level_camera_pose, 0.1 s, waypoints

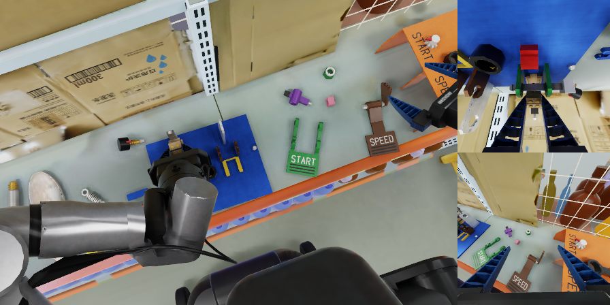R 362 679 267, -53 59 61, 75 0 66, 101. L -117 791 158, -18 82 55, -95 0 -31, 26. Camera 846, 0 98 19, 100 0 0
R590670317447559561575500566101 L471698289482582555405500469026

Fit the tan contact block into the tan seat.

L471699289482582554405500468000
